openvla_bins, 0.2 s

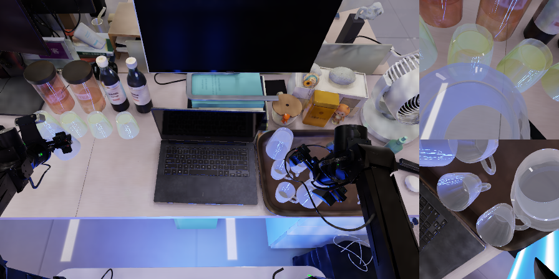R 253 103 752, -23 26 94, 64 77 -5, 87. L -454 0 836, 4 -37 93, 97 -21 -13, 67. Camera 847, 2 -51 -86

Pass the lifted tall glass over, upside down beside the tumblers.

139 127 130 118 134 123 254 108 124 138 131 108 132 73
